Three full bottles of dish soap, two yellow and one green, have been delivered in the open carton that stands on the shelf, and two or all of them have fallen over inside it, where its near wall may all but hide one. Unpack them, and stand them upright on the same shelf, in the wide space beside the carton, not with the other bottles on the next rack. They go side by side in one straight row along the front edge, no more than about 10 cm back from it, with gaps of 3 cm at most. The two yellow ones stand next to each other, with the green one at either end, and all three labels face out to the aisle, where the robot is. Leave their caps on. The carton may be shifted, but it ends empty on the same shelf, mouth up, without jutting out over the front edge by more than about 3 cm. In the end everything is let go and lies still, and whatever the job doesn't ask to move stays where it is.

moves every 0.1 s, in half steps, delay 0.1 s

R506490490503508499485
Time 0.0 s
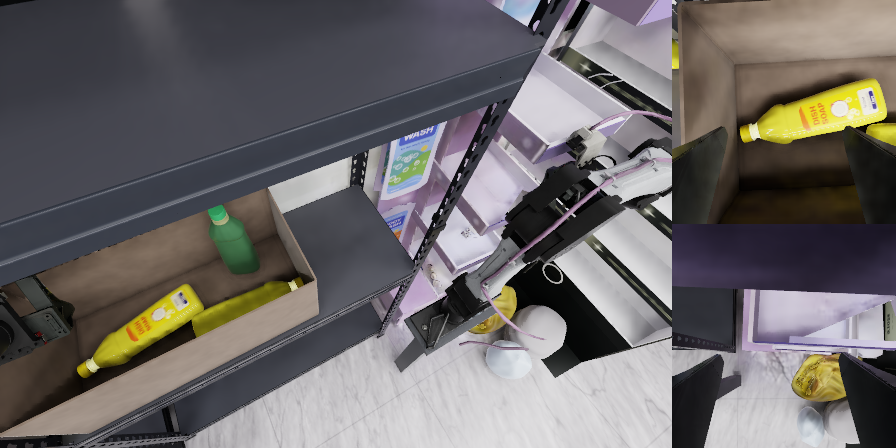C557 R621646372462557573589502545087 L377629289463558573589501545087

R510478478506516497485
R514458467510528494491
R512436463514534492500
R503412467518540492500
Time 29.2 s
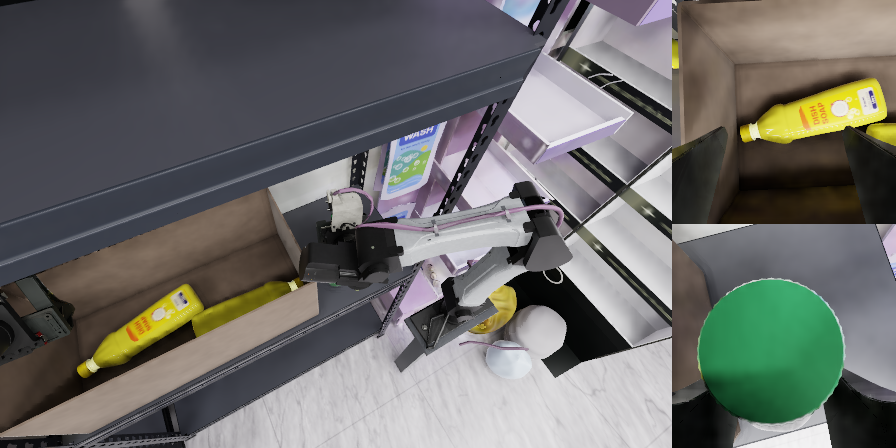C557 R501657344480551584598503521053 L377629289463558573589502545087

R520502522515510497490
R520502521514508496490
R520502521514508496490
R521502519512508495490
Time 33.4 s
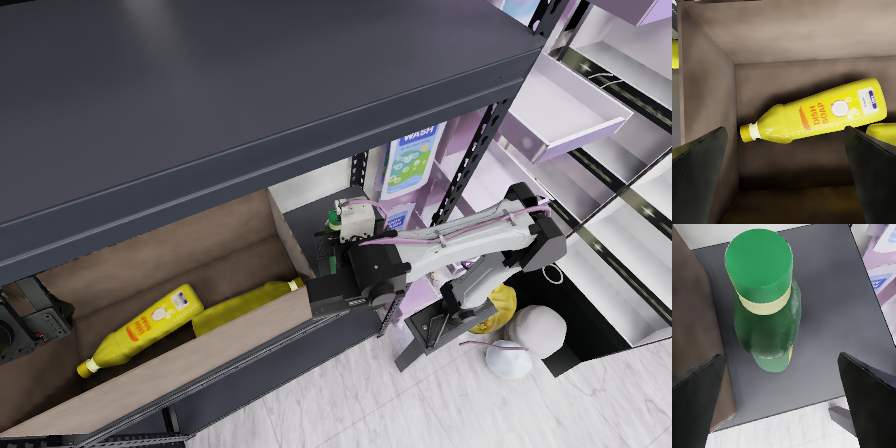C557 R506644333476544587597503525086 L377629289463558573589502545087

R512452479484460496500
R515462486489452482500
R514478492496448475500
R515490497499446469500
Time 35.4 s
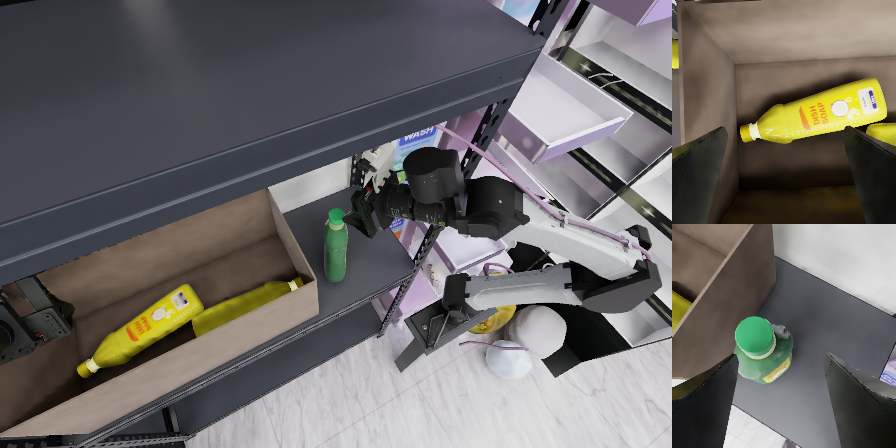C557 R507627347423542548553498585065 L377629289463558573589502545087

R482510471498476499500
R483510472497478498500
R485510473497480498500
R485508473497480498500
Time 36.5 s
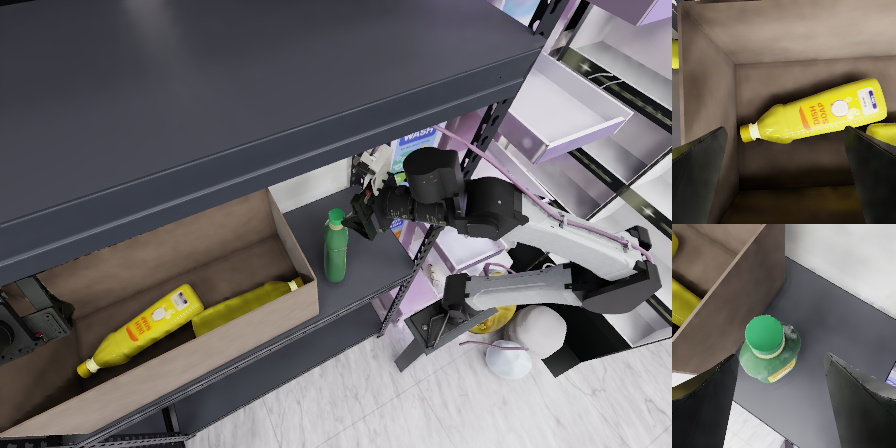C557 R506628345421542545549498587065 L377629289463558573589502545087

R491506483498488499500
R491506483498488499500
R493506484498490499500
R493506484497490501500
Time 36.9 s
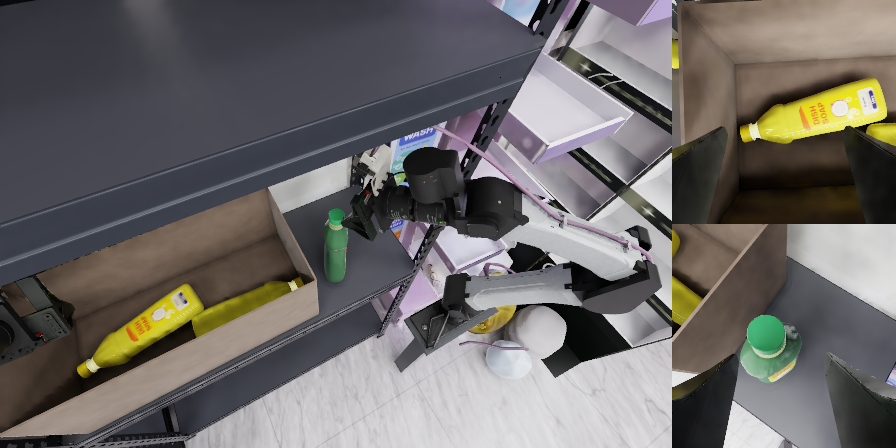C557 R506628345421542545548498588065 L377629289463558573589502545087

R492506486497490501500
R492506486497490498500
R490504485497490501500
R491500483497490501500
R491500483497490501500
R492502486497490501500
R492500486497490501500
R478510486498496503500
R468518487500502504500
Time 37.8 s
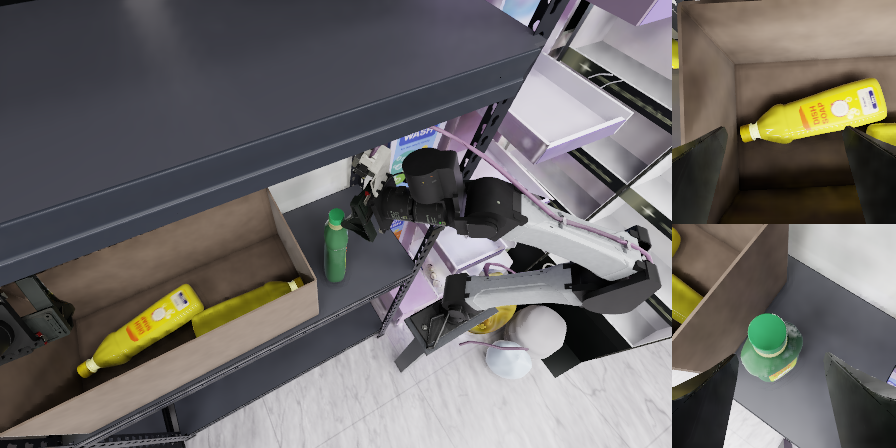C557 R505628345420541544548498588065 L377629289463558573589502545087

R473522487
R475528495498504499500
R478524499497504501500
R479524497
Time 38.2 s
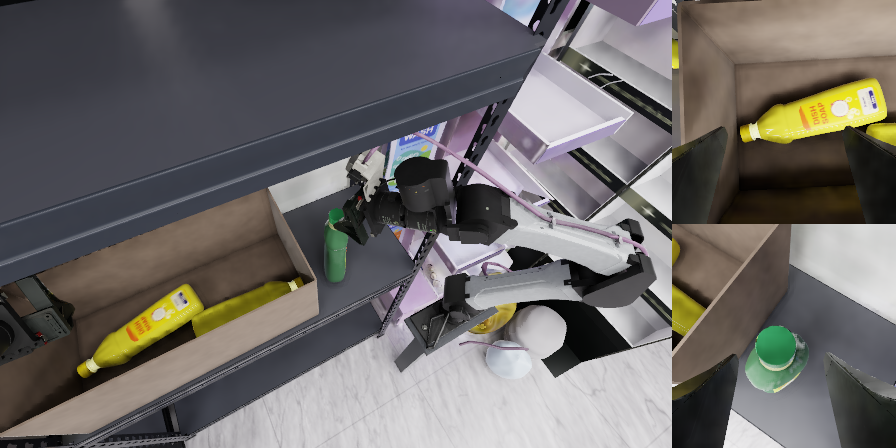C557 R502630345421539547550497586065 L377629289463558573589502545087

R480524495
R482520492496498500500
R482520492
R482520492
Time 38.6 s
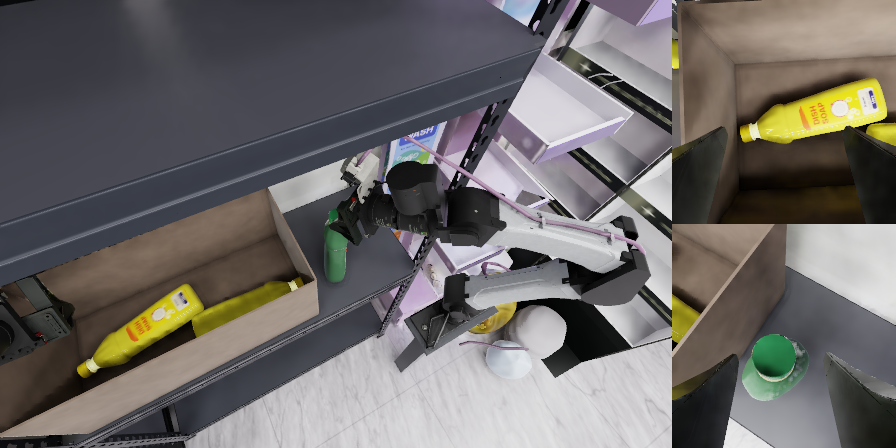C557 R500632346422539549552497585065 L377629289463558573589502545087

R480520491496496500500
R484516491496496500500
R488512489496496500500
R491510488496494500500
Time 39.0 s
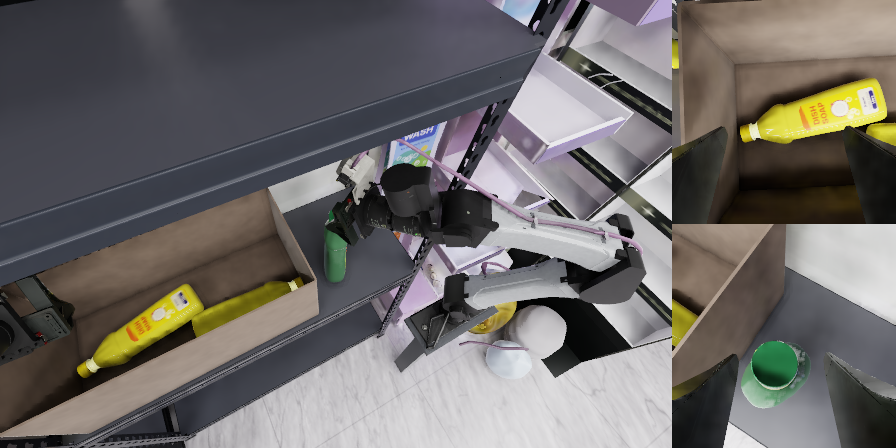C557 R499634347422539550552496585065 L377629289463558573589502545087

R491510488496494500500
R489508487496494500500
R489508487496494500500
R489508487495494502500
R491508488495494502500
R491508488495494502500
R492508486496494500500
R490508485496494500500
R491506488495494502500
R491506488495494502500
R491506488495494502500
R492506486495494502500
R490506485495494502500
R491506488496494500500
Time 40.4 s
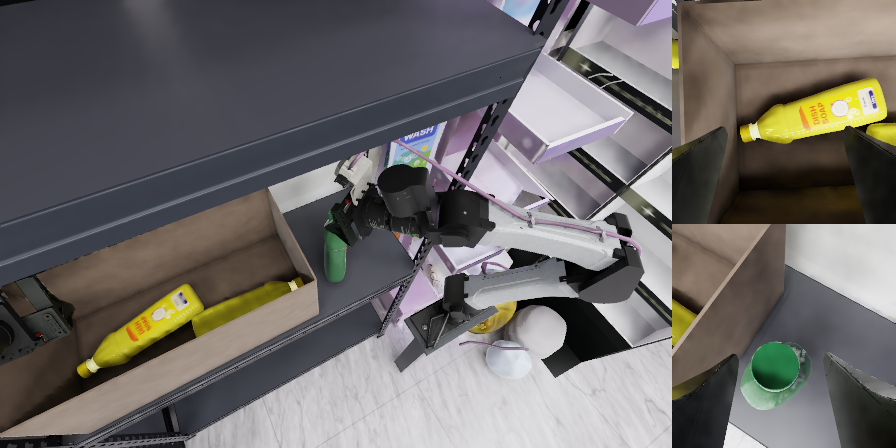C557 R498634347423540550553496585065 L377629289463558573589502545087

R491506488496494500500
R491506488496494500500
R492506486496494500500
R493504487496494500500
R493504487496494500500
R492504486497494501500
R491504488497494501500
R493504487496494500500
R493506487496494500460
R492504489497494501460
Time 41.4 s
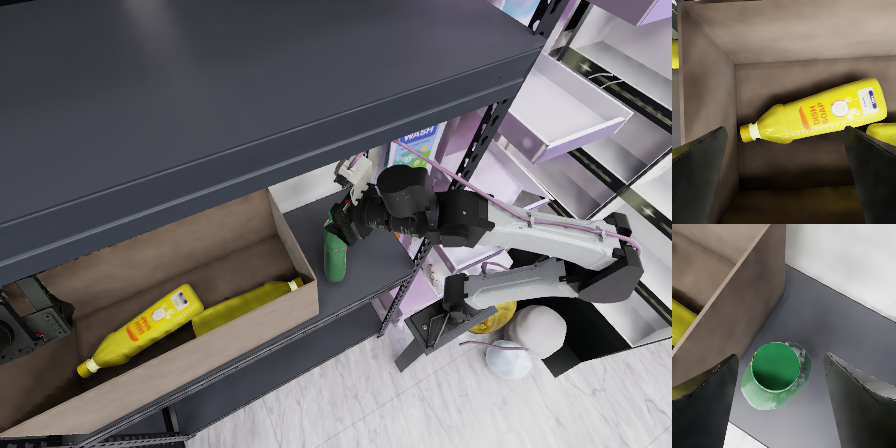C557 R498635347423540550553497585056 L377629289463558573589502545087

R493504487497494501460
R492504489497494501468
R492504489497494501468
R492506489497494501468
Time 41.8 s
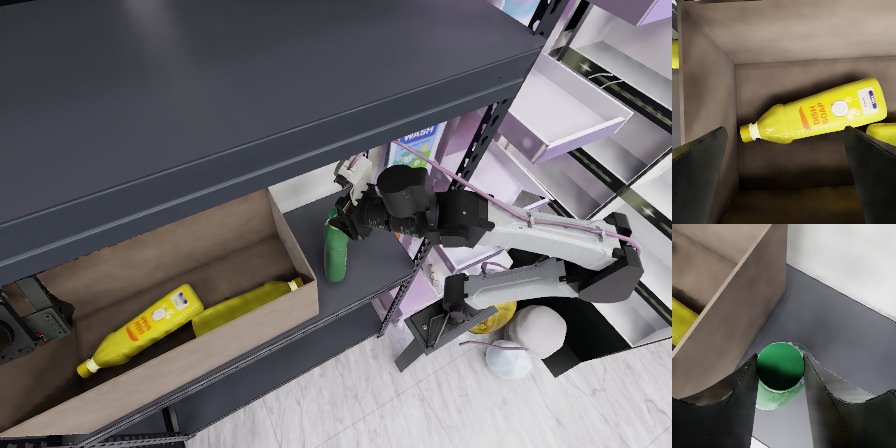C557 R498635347423540549552497585032 L377629289463558573589502545087

R495488497500498504490
R498472508502502508490
R498428508505504516490
R495382504506502522490
R502366505502510522490
R507354508500516525490
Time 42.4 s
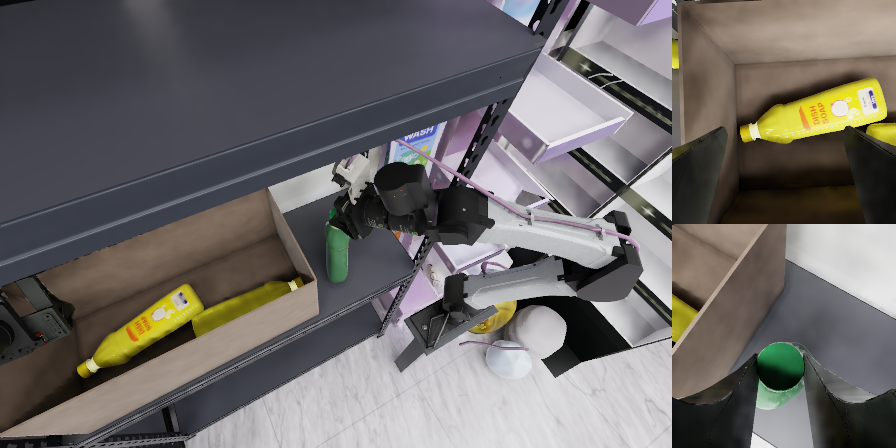C557 R499634347426545549553495585032 L377629289463558573589502545087

R519358515501530531490
R526366519502540533490
R535388524502548533490
R541404532503554531490
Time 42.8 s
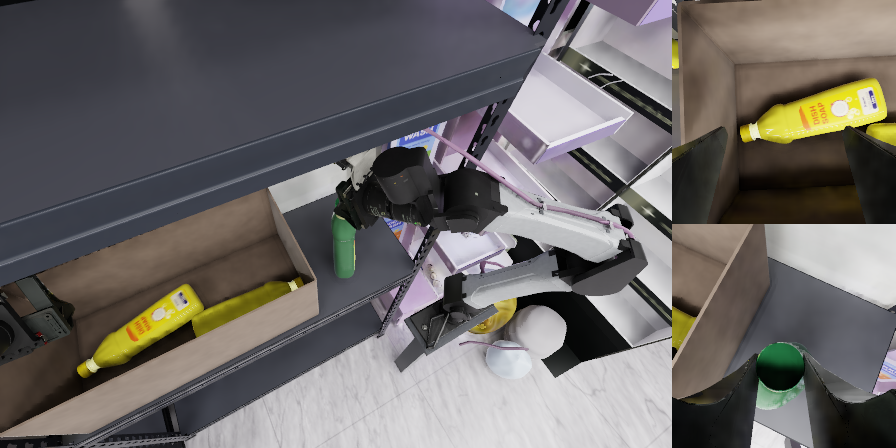C557 R503626348434547559565496576032 L377629289463558573589502545087

R546414537506558531490
R547416538507560532490
R549416539509562533490
R551418540511562534490
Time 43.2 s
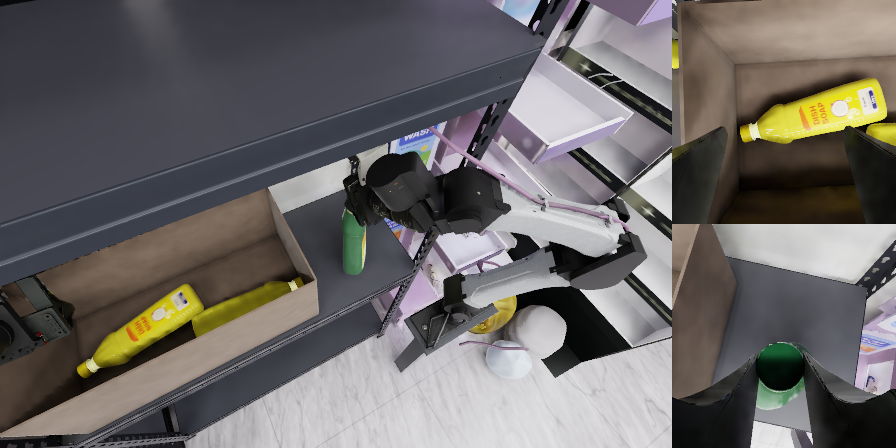C557 R510626351451547573581494558032 L377629289463558573589502545087

R553422541513562535490
R553426541514562533490
R554430542516564532490
R553432544519564531490
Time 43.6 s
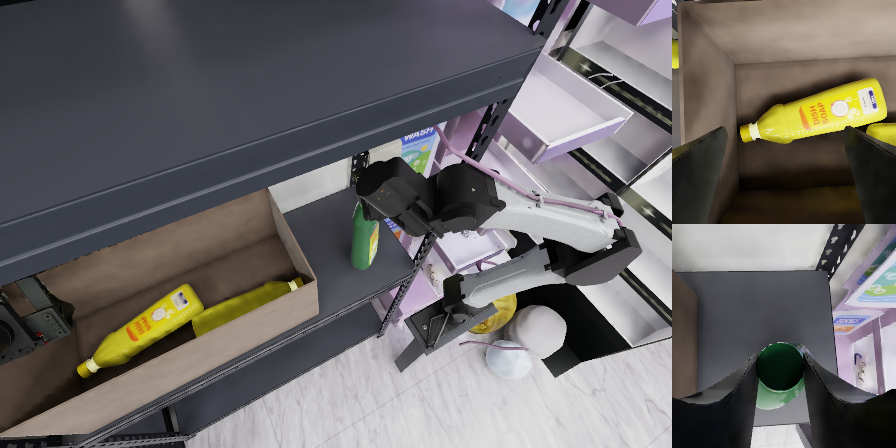C557 R518626355472547584593492535032 L377629289463558573589502545087

R554432547523562533490
R551432547524560534490
R539430540525548533490
R533434539526542531490
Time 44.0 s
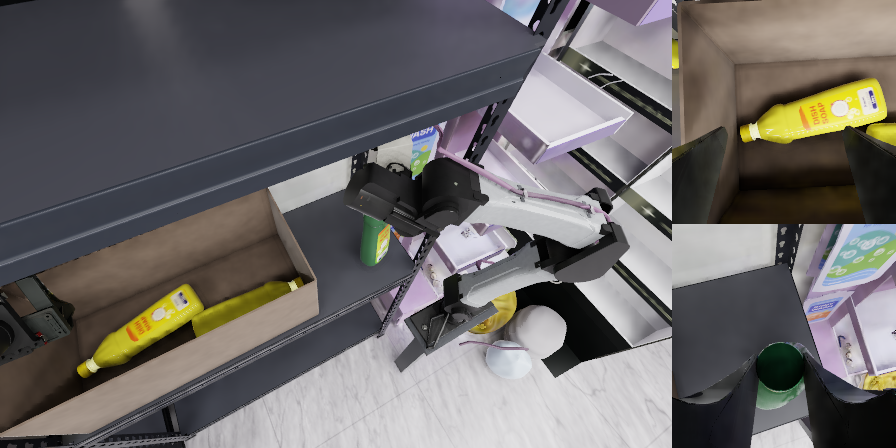C557 R525628357492546588599492512032 L377629289463558573589502545087

R532440536526538526490
R530440533524534523490
R527442529524530518490
R523442529526526519490
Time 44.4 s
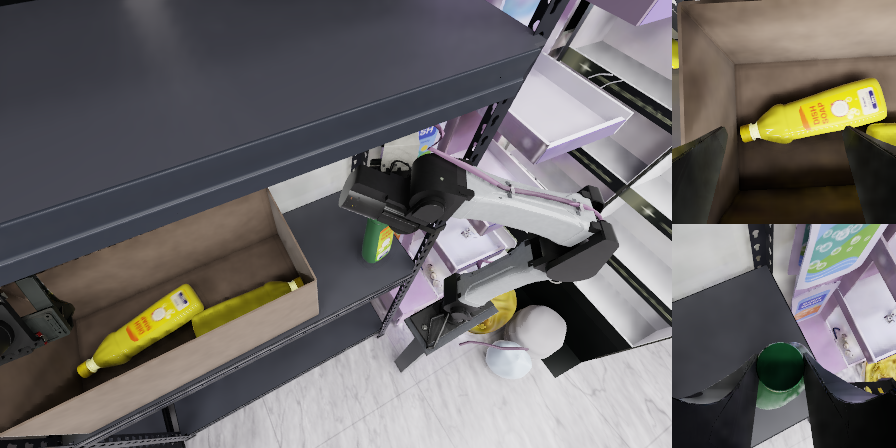C557 R528629359503547588600494499032 L377629289463558573589502545087

R521442528526524519490
R518438526527520517490
R518442526526520515490
R519444527524520514490
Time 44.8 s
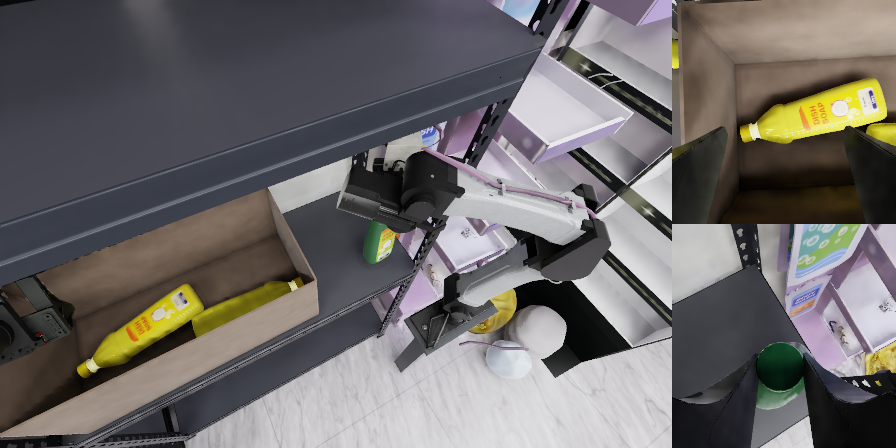C557 R530630359508547588600495493032 L377629289463558573589502545087

R517444528524518514490
R513440526527514513490
R508438523527510513490
R509438521528508511490
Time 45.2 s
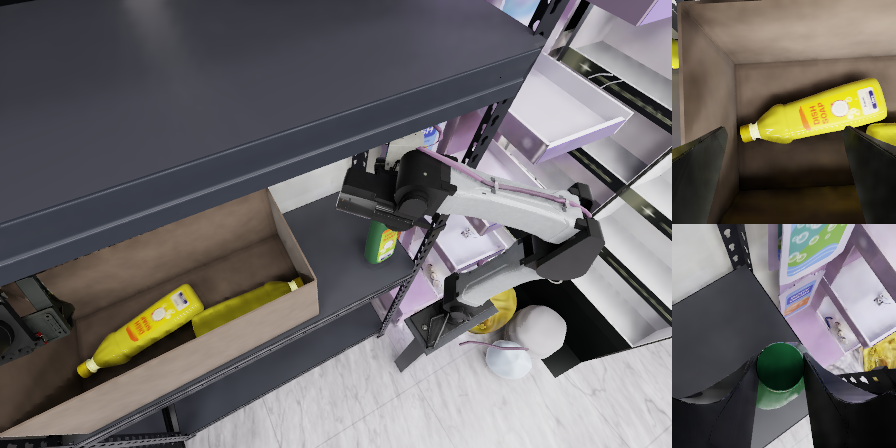C557 R531632360513548587599496487032 L377629289463558573589502545087

R509436521526508510490
R509436521527506508490
R508436523527506508490
R508438523527506508490
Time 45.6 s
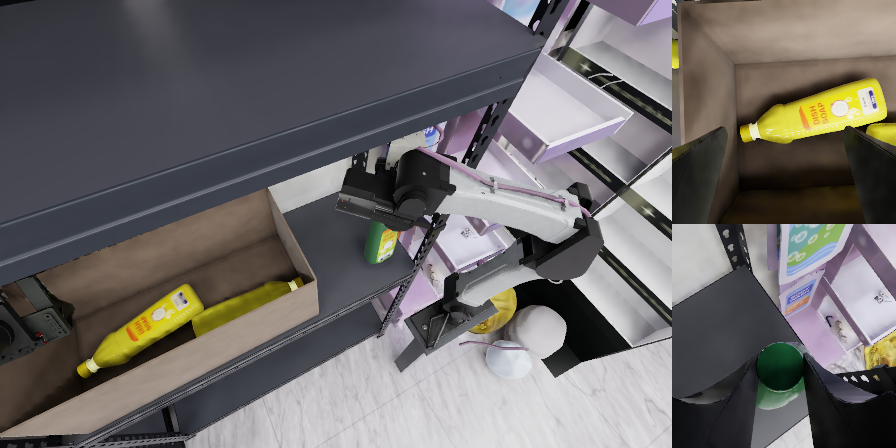C557 R531631360514548587599496486032 L377629289463558573589502545087

R508438523527506508490
R506438522527506508490
R522442526526506508490
R537448528527508506490
R544450532525510505490
R547452531524510502490
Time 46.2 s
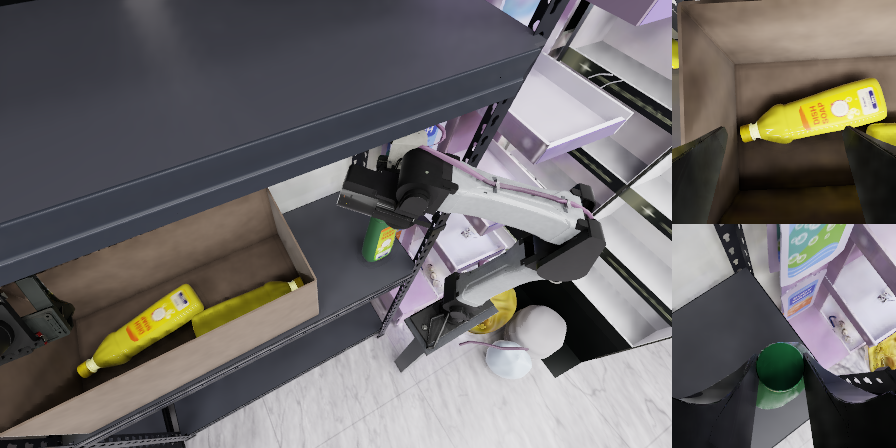C557 R533631361514548587599500484032 L377629289463558573589502545087

R531462518525506500490
R517472503524502502490
R512478495523502504490
R508478493524502507490
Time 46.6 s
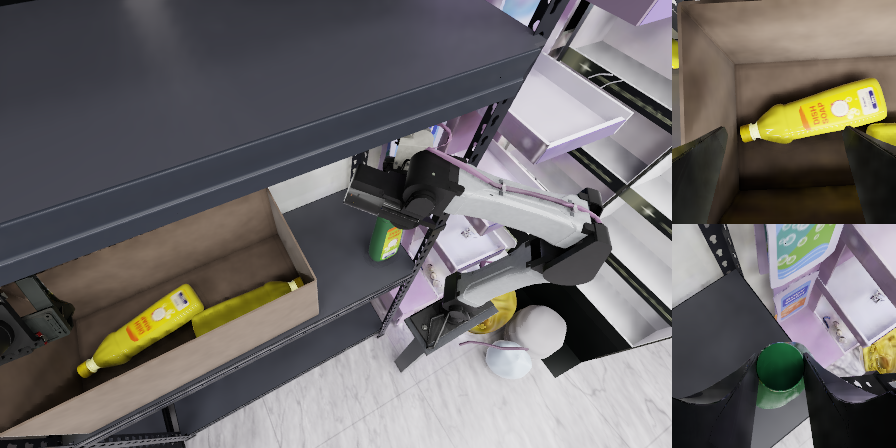C557 R535634360516548586599496484032 L377629289463558573589502545087

R506474497525504509490
R505468503525504509490
R503474506523504508490
R499478506519504506490
